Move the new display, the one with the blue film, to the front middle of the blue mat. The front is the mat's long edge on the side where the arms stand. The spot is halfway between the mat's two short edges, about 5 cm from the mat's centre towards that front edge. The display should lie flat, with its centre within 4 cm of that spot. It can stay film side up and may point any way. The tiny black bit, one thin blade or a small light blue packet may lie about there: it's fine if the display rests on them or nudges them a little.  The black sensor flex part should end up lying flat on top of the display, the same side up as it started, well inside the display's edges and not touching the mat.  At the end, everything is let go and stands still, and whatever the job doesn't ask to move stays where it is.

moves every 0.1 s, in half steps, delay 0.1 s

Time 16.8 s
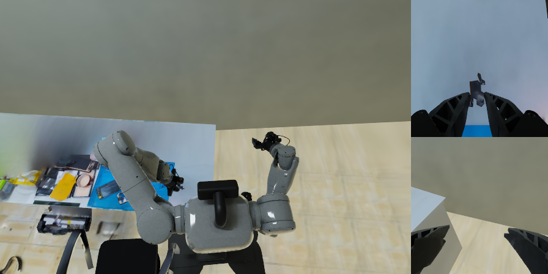C560 R577776405472557577595503532079e571771289 L463812341530595497490500401018e421673334

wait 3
L481502507501494503500e494498495
L435502528503482503500e475494478
L371500547505470504500e452492456
L316496549505460504500e433492435
L283496523505454504500e426496421
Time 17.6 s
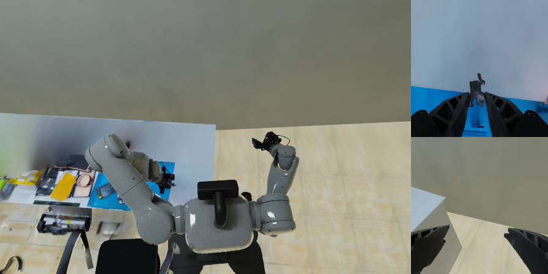C560 R577776405472557577595503532079e571771289 L442812347528596503509501400018e414672327

L276498487503452503500e427506413
L294500451500456500500e434514413
L330504430498464499500e446518421
L374508428498474499500e461520436
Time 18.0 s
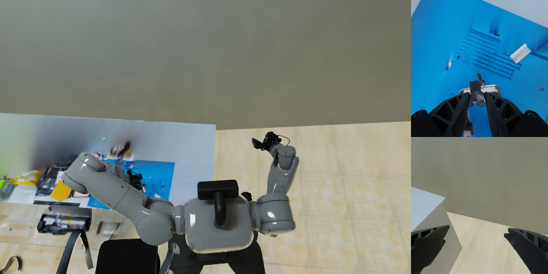C560 R577776405472557577595503532079e571771289 L402812340527596512538501408018e401674312

L428506450498484499500e478514462
L470502478e491506485
L492500499
hold
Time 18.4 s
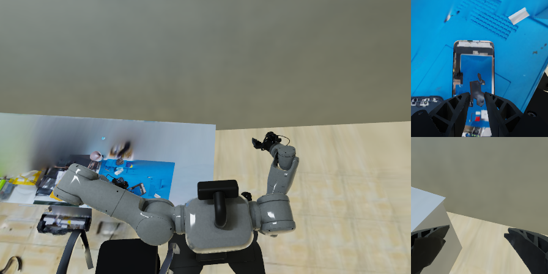C560 R577776405472557577595503532079e571771289 L393813333526596513545500410018e397676305

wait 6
L502506501
L502512501
L501516498
L498514499
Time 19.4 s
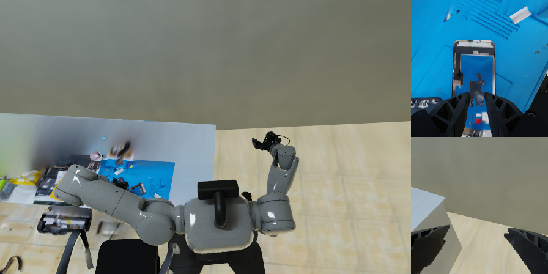C560 R577776405472557577595503532079e571771289 L393815333526596513544500410018e397677305

L498510499
L497508501
L500510500
L500510500
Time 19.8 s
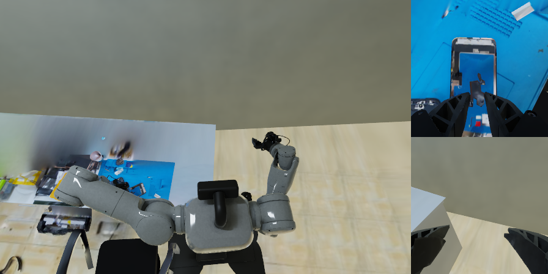C560 R577776405472557577595503532079e571771289 L393817333526596513544500410018e396679305

L500510500
L497510501
L498506499
hold
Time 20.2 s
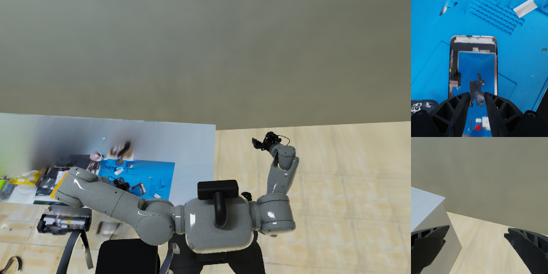C560 R577776405472557577595503532079e571771289 L393818333526596513544500410018e395681305

hold
hold
L498500499500500500514
L498500499500500500513
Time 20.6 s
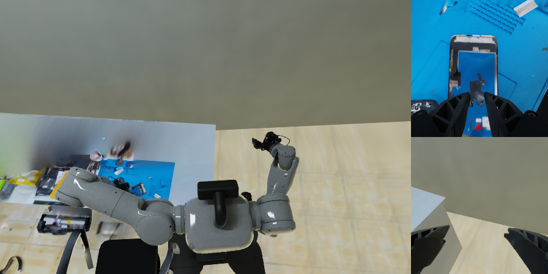C560 R577776405472557577595503532079e571771289 L393818333526596513544500410022e395681304

L500500500500500500508
hold
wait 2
L500492500
L500484500
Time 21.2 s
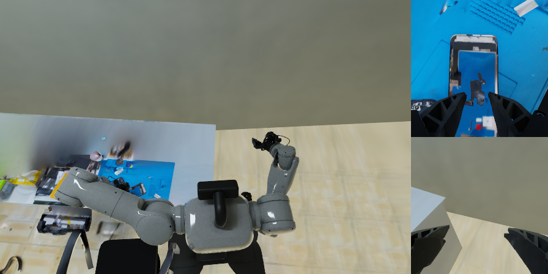C560 R577776405472557577595503532079e571771289 L393818333526596513545500410029e396680305

L500472500500500500540
L500464500500500500540
L500460500500502500535
L500460500500500500516
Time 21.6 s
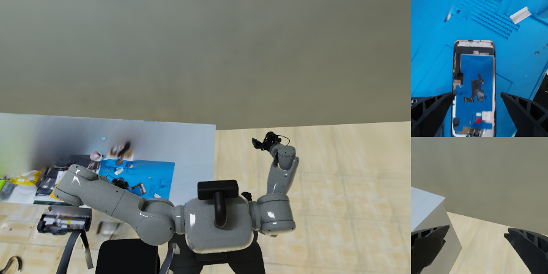C560 R577776405472557577595503532079e571771289 L393812333526596513544500410073e398675305

L500462500500500500506
L498462499
L498460499
L500460500
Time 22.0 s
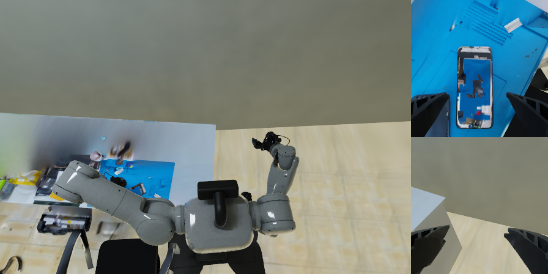C560 R577776405472557577595503532079e571771289 L393804333527596513544500410078e400669305

L500476500
L500492500
hold
hold
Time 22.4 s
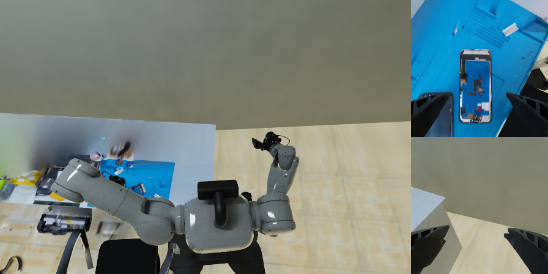C560 R577776405472557577595503532079e571771289 L393801333526596513544500410078e402666305

hold
hold
hold
hold
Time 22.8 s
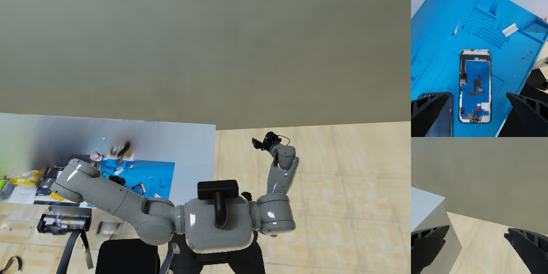C560 R577776405472557577595503532079e571771289 L393801333526596513544500410078e402666305

hold
hold
hold
hold
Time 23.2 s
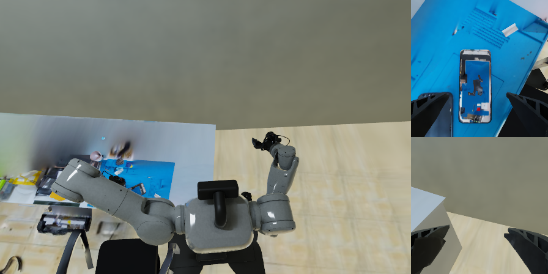C560 R577776405472557577595503532079e571771289 L393801333526596513544500410078e402666305

hold
hold
hold
hold
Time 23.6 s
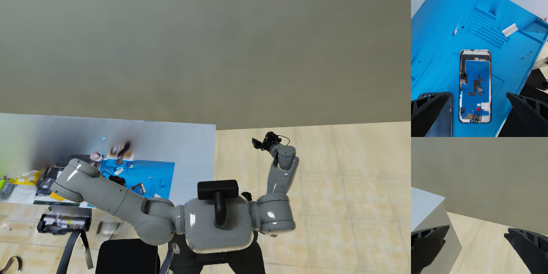C560 R577776405472557577595503532079e571771289 L393801333526596513544500410078e402666305

done
